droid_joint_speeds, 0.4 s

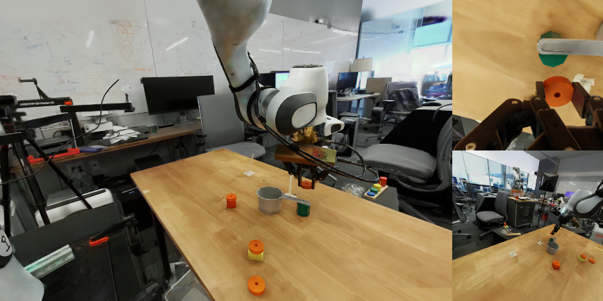R joints -19 43 15 -105 -7 161 -27, 699 -32 104, 24 11 -96, -41 91 0, 36. Camera 205 -357 403, 51 80 -31, 83 -55 -6

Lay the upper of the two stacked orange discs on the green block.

[0.00, 0.00, 0.00, 0.00, 0.00, 0.00, 0.00, 1.00]
